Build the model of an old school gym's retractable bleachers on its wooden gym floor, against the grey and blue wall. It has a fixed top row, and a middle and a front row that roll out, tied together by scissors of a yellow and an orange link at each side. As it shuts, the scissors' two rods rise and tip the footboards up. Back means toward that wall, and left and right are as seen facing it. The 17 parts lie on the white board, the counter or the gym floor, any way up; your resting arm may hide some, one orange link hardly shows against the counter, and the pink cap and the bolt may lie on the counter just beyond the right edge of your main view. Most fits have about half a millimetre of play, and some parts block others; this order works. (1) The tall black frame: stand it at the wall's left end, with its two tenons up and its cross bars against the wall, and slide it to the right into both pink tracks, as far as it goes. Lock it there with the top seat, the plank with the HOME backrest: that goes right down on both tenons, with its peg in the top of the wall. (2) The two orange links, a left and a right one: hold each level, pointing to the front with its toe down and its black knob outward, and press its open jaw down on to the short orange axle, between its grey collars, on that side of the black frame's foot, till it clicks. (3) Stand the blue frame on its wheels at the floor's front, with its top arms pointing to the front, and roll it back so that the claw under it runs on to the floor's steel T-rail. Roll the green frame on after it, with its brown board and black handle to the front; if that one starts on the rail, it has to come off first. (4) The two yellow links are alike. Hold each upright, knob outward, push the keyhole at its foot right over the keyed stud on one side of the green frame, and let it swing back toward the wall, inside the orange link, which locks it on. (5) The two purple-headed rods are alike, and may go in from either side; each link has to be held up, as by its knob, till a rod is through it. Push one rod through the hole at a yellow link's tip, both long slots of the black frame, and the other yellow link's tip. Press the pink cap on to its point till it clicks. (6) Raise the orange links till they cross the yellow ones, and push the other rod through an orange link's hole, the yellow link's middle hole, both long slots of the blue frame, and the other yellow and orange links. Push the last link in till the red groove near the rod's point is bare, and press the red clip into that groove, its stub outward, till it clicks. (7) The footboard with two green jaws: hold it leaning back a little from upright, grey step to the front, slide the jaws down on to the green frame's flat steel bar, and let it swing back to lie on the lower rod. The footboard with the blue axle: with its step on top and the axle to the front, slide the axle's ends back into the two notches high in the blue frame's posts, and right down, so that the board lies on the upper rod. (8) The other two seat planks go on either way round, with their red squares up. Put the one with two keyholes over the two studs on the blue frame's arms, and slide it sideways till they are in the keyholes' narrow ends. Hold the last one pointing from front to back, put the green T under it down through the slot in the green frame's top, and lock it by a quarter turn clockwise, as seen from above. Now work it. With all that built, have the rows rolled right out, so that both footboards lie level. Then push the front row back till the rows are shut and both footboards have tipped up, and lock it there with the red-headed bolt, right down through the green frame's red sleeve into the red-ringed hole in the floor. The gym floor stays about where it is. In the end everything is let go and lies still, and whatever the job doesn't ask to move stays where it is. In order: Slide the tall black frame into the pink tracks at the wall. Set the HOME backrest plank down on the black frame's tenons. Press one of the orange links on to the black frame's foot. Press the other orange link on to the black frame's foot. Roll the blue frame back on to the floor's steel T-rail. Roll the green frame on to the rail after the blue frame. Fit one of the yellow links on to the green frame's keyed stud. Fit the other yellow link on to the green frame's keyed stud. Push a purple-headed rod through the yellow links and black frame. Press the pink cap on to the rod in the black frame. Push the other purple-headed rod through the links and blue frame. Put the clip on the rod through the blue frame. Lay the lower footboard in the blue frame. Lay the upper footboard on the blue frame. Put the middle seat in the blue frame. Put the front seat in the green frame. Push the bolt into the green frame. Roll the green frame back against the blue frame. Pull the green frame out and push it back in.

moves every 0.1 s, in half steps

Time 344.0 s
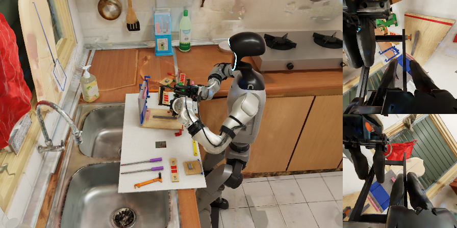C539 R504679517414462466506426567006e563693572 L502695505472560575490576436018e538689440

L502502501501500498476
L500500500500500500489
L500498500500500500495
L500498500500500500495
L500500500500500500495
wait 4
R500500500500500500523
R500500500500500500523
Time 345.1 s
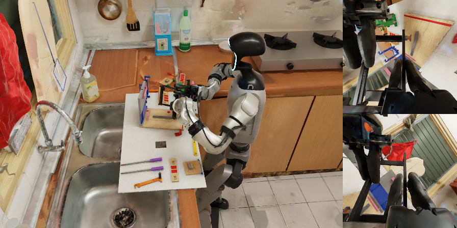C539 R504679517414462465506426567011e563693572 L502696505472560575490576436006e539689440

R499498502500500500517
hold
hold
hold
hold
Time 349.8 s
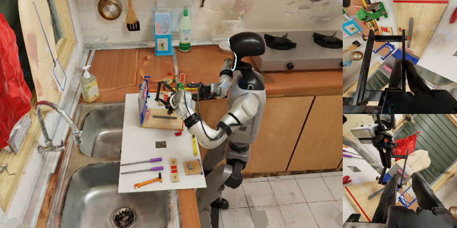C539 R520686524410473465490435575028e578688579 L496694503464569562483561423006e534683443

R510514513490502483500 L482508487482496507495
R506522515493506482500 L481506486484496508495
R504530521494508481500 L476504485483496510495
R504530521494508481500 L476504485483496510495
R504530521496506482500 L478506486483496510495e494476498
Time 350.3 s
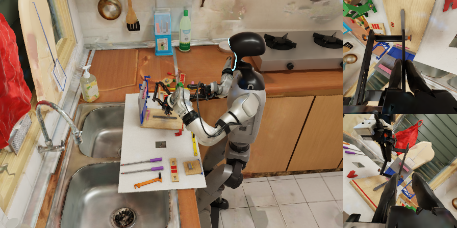C539 R521691527406482470486439578028e581686580 L492695501459573554481551416006e532681444

R504532521494508481500 L476506485482496511495e494476498
R504532521493508480500 L476508485480496510495
R504536521492510477500 L475510484480496510495
R505536524492510477500 L473508482480496510495
R504526515494508485500 L481506488487496508495
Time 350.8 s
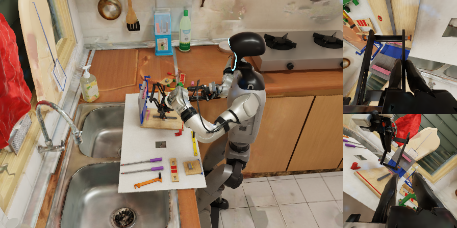C539 R522697531403494475483444581028e583684581 L488696499452576543480538410006e531677444

R505524514489508484500 L481506486484496511495
R503528512484510481500 L476506482480494513495
R505534514481510476500 L470508477475494516495
R504524508486508482500 L478506483482494511495
R502520504484506485500 L478506479482494511495
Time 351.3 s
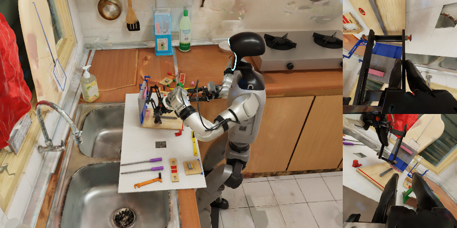C539 R522701533402502481482454587028e584685581 L484698496445577533480526406006e530677445

R501518498481506486500 L477502478482494514495e498486499
R500518497476508485500 L472502474477492518495e498484499
R500516500482506487500 L478502479482494514495
R496520499482506487500 L481500478485494514495
R491522498482506487500 L479494472484492515495
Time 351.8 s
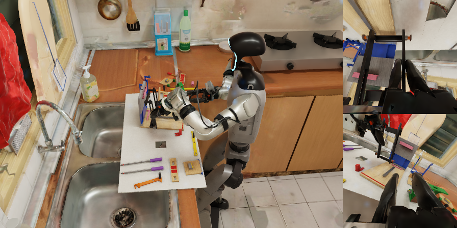C539 R522704532402507484482469593028e583688580 L480699492437575521482512402006e529675445

R488526496479506484500 L475492466482490517495
R490522497482506487500 L478494469484490515495
R486524499484506488500 L479498482489494512495
R481526498487506488500 L479506494494496508495
R478528499487506488500 L478512499496496505495
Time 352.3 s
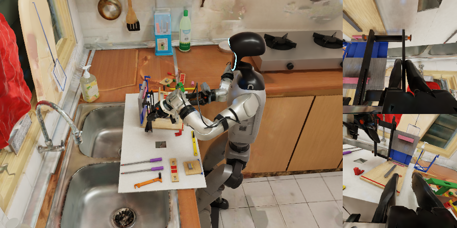C539 R518708531402512487485482597028e581693578 L476700489432572513485503401006e529675445

R480526497488504486500 L479510502
R483524500490504487500 L480508500
R484522498490502490500 L480506500
R487520498492502491500 L482504501
R487516498493502492500 L488500499
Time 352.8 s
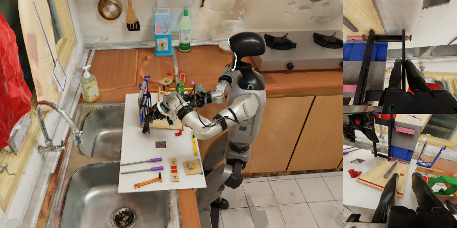C539 R514712531402517488486490598028e579696576 L474703489432572512485503401006e529676448

R488510496493500492500 L491494498
R488510496493500492500 L494492498
R489510494493500492500 L494492498
R489510494492500494500 L496492499
R491508496494500495500 L496492499
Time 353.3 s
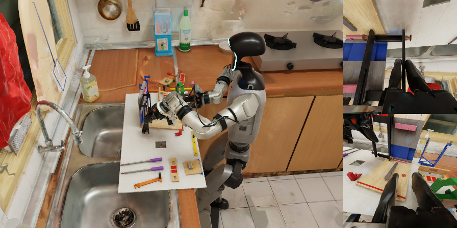C539 R511713530403520487486495599028e577697575 L473703490431572512485503401006e528676448

R492508497495500496500 L497496498
R492506497495500496500 L497498498
R492506497496500495500
R492504497496500495500
R495506496496498495500
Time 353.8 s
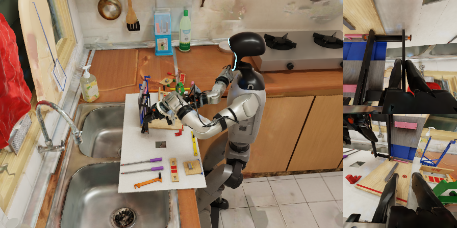C539 R510713529403521487486497599028e576698574 L473703489431571511486502401006e528676448

R497508498
R497506498495500496500
R494504498
R495502496e490496500
R495504496497500498500e489494502
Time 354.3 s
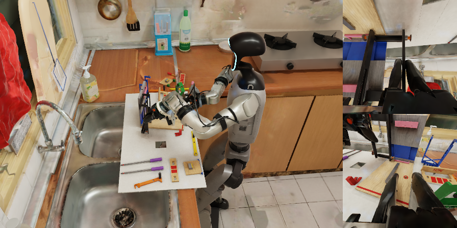C539 R508713528403521485485500599028e574698574 L473703489431571511486502401006e528676448

R498508496496498495500
R497512500498500493500
R497508500496500495500
R497506500
R497504498
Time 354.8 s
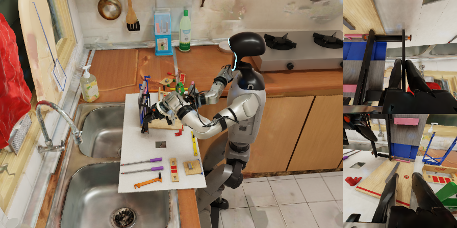C539 R508715528404523485485501599028e573697574 L473703489431571511486502401006e528676448

R497504498
hold
hold
hold
hold
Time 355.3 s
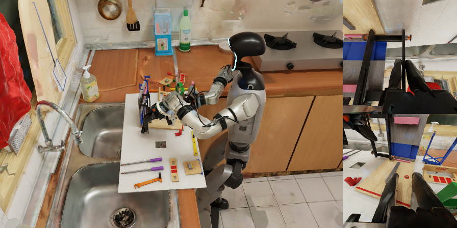C539 R507715528404523485485502599028e573697574 L473703489431571511486502401006e528676448

L499502502
L497504500
L496506502501500498495
L495508504
L496506505
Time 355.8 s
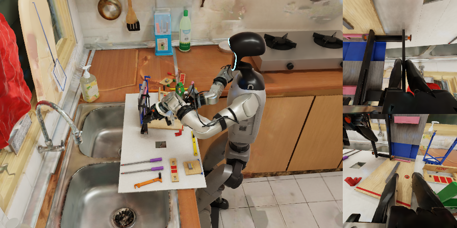C539 R507715528404524485485502599028e573697574 L472704489431571511487502401006e528676448

L496506505
L497504508
L497504508
L500500500
L500500500
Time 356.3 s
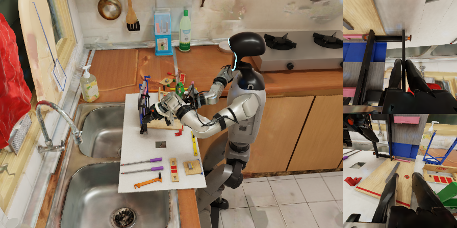C539 R507715528404524485485502599028e573697574 L471704490431572511486502401006e528676449

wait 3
L499500502
L499502504
L500502507
L500502510501500498495
L500500500
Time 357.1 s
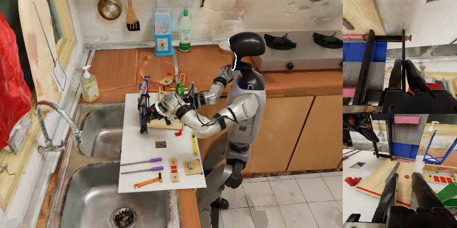C539 R507715528404524485485502599028e573697574 L471704490431572511486502401006e528676449

L500500500500500500495
hold
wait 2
L500500503
L501500506
L504500508
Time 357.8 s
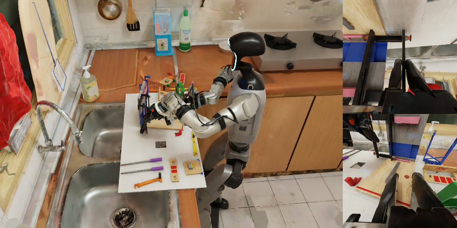C539 R507715528404524485485502599028e573697574 L471704490431572511486502401006e528676449

L507498510504502501495
L510496513507506500495
L509496514507506498495
L506496512504504495495
L505500514502502494495
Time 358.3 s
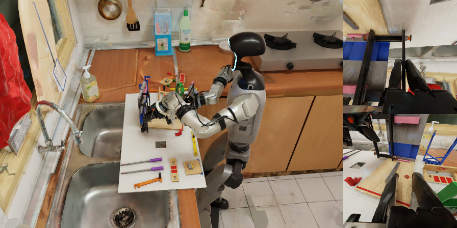C539 R507715528404524485485502599028e573697574 L472704491431572513486504401006e528676449

L504500515
L504500518501502496495
L506500522501500496495
L505500524
L504500521504502498495
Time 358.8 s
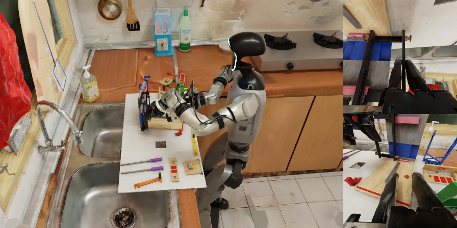C539 R507715528404524485485502599028e573697574 L472703493433573510488503401006e527676452

L504500521
L506498525506504502495
L510498527506506502495
L500500500500500500495
L500500500500500500495
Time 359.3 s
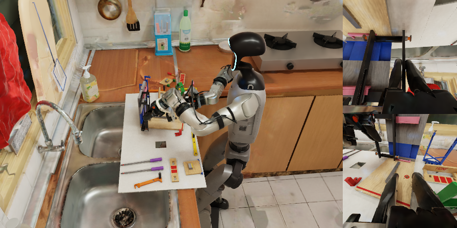C539 R507715528404524485485502599028e573697574 L472703494432573509490503401006e527676452

hold
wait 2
L500500503501504498495
L499500502
L497502498501506498495
L497502498501506498495
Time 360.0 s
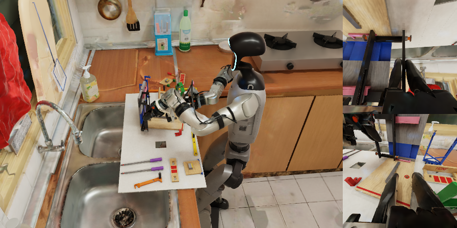C539 R507715528404524485485502599028e573697574 L472704493433573511488503401006e527676452

L497504498
L498504499
L498504499
L498504499
L500504500
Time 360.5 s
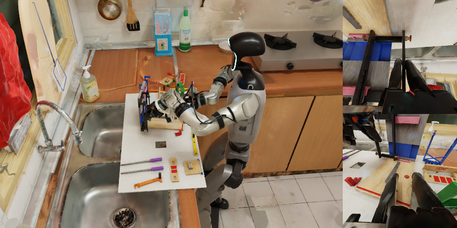C539 R507715528404524485485502599028e573697574 L472704493433573512486504401006e527676452

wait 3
L502502501
L503502502
hold
L502502504
L502500504
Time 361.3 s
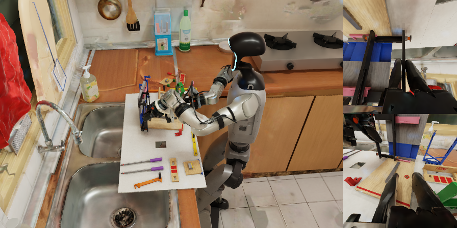C539 R507715528404524485485502599028e573697574 L472704494433573512486504401006e527676452

hold
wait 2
L502500504498502499495
L501500508
L500500510
L500500510
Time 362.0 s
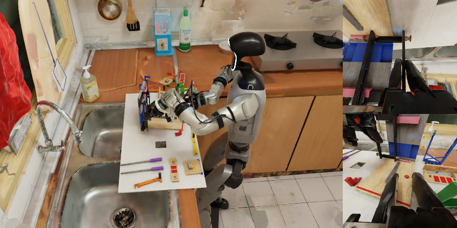C539 R507715528404524485485502599028e573697574 L472704495433574512486503401006e526676453

L500498513
L502498514
L501498516
L502498517
L502498517
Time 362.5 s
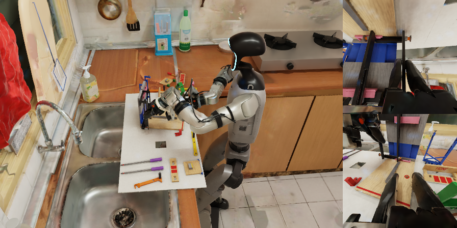C539 R507715528404524485485502599028e573697574 L472704498434574512486503401006e526676455

L501498516
L502498517
L502498517
L502498517
L502498517
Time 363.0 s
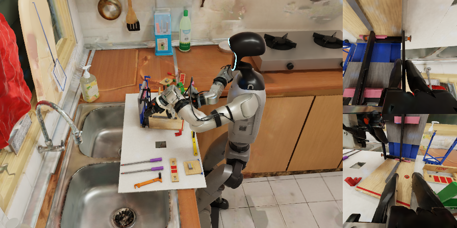C539 R507715528404524485485502599028e573697574 L473704501433574512486503401006e525676457

L502498517
L502498517
L501498518
L501498518
L501498518
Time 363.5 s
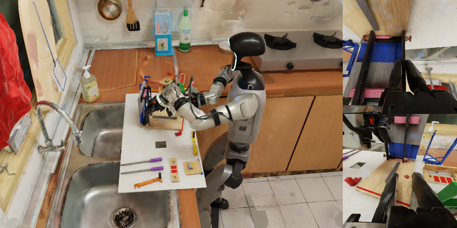C539 R507715528404524485485502599028e573697574 L473704504433574512486503401006e524676460

L502498517
L502498517
L502498517
L503498520
L503498520
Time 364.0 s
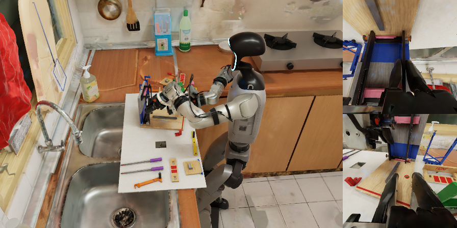C539 R507715528404524485485502599028e573697574 L473704507433574511487503401006e524676463

L502498517
L500500500500500500495
L500500500
hold
hold
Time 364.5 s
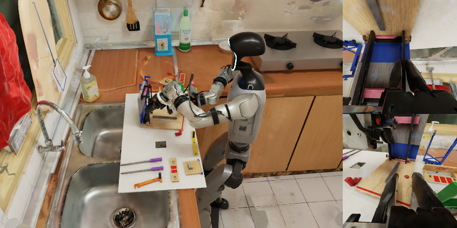C539 R507715528404524485485502599028e573697574 L474704507433574511487502401006e524676463

hold
L502500504
L502500507502504501495
L503500510
L503500512
L504500515
L504500518
L500500500500500500495
L500500500
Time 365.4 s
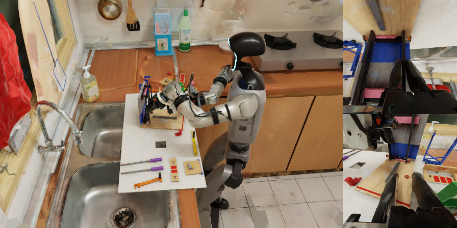C539 R507715528404524485485502599028e573697574 L474704507433574510487502401006e524676463

L502502507
L502502507
L502502504504506498495
L500502503507510498495
L502502507504508498495
L502500504
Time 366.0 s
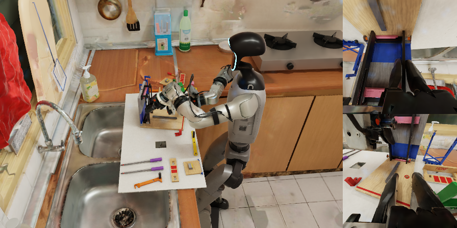C539 R507715528404524485485502599028e573697574 L473704508434574514484504401006e524676463

L502502507
L503502510
L502500514
L504500515
L504500518
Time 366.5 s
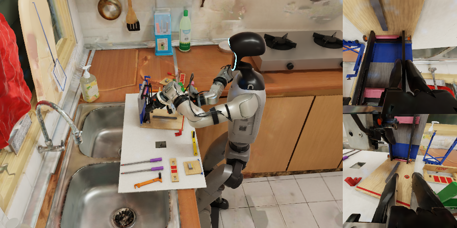C539 R507715528404524485485502599028e573697574 L474704509434574513484503401006e524676464

L504500518
L504500515
L503500510
L503500510
L503500510
L503500510
L503500510
L503500510
L501500508
L504500505503502500523
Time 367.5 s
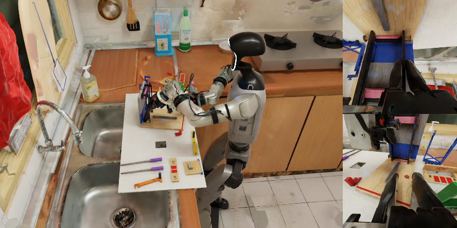C539 R507715528404524485485502599028e573697574 L474704510434574512485503401006e524676465

L506500502500502500523
L507500500500502500517
L503502492
L499502492
L497500490
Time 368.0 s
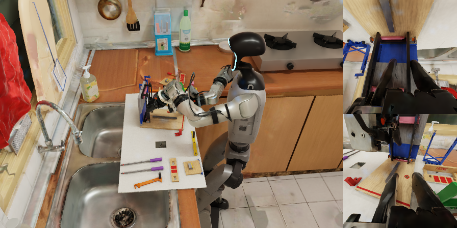C539 R507715528404524485485502599028e573697574 L475704512434574516481505402028e524676465

L497500488
L497500488
L499500492
L499502494
hold
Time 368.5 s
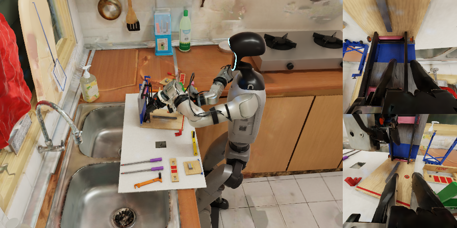C539 R507715528404524485485502599028e573697574 L475704511434574515483504402028e524676464

hold
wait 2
R494476488504488508500 L514484501507506500500
R489454474511476516500 L529470502515514504500
R489444464516466519500 L538460499519520504500
R491450461518464519500 L540456503520522503500
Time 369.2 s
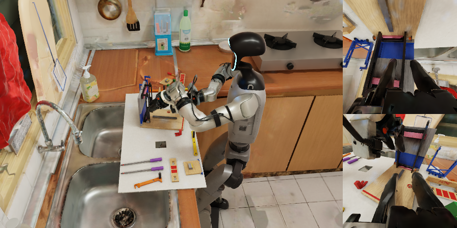C539 R505708524405517472471494596028e570694575 L479700509434571524476511403028e525677458

R495472476512476511500 L527468508513514502500
R498488489506488505500 L516486509507508500500
L505496506
L502500504
hold
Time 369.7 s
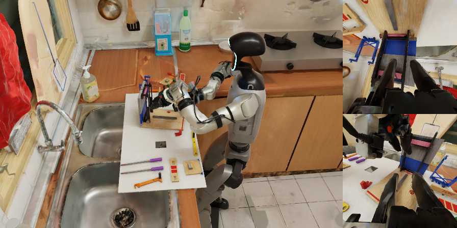C539 R504705521407515465463490593028e569692576 L481697509435570530472515405028e526677455

hold
R498490493506492505500 L508502499511504496500
R495482484511482508500 L515504496520508493500
R494480478514478511500 L518502496523510492500
R493486480518476509500 L519494494528510493500
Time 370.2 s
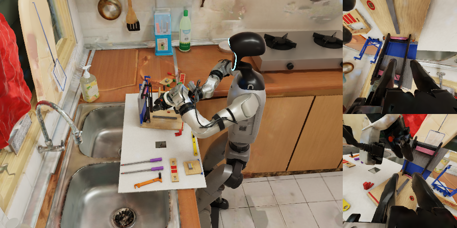C539 R504702519410513458456483588028e568690576 L483699508439569538470524408028e527679452

R489492482521474508500 L523492490530512493500
R490496487518480506500 L520492490524510495500
R490502490516484502500 L520488490521510498500
R490504493516484502500 L518486486522508501500
R488506496519484502500 L520486477523506500500
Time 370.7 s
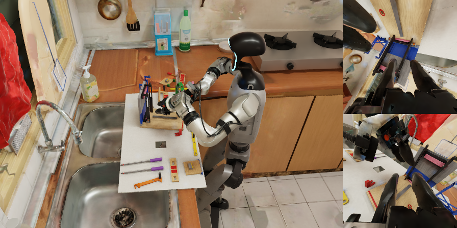C539 R502700514419515443442469575028e565686577 L487698504445563555466543416028e533682443

R488506499516486502500 L518484483522506501500
R490506500514490501500 L518484483518506503500
R489506502512492501500 L519486482514506505500
R488506503512492501500 L520486477512506504500
R486506505513492500500 L520486477512504504500
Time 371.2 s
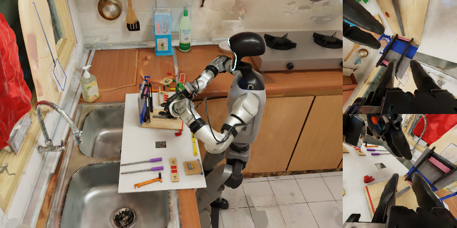C539 R500700513424520438435462566028e563684577 L491696499446555563463552423028e540683435

R488504503513492500500 L520486477512504504500
R488506506512492501500 L520486477514504505500
R491506506509496502500 L512488484509504504500
R490504507507496500500 L515488484505504506500
R488502506510494500500 L517490480502504507500
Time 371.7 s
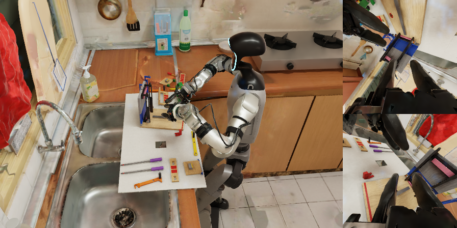C539 R498701513428525435431457559028e562682577 L494693494446549569460556428028e546683430

R486504509511494498500 L522494474502502507500
R486504509511494498500 L521492476502502507500
R486506512511496498500 L521490476504502508500
R486506512510496500500 L521488476504504508500
R486506509510496500500 L521490476502504507500
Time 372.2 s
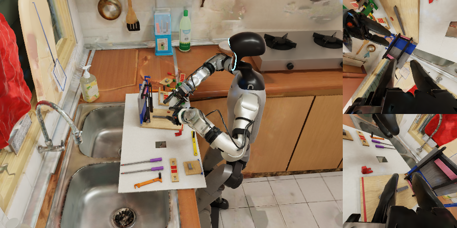C539 R497702515433531433428453551028e561680576 L499692489445544571456557431028e554682426

R481506516517492498500 L512492484501502506500
R477508520522490497500 L505496494
R474512525525488494500
R479512522516494495500 L501504498
R482508521514494495500 L501504498
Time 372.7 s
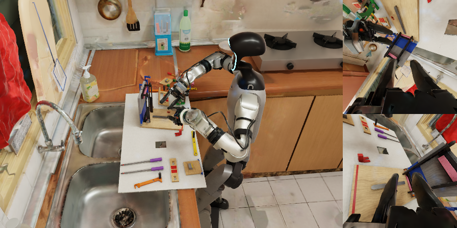C539 R493704518439542433423449539028e559678576 L500691488445542572454556431028e556682425

R482506524516494495500 L500506497
R477506528520492493500 L500506497
R478506526518494493500 L500504497
R480506530518496493500
R482504531518496493500
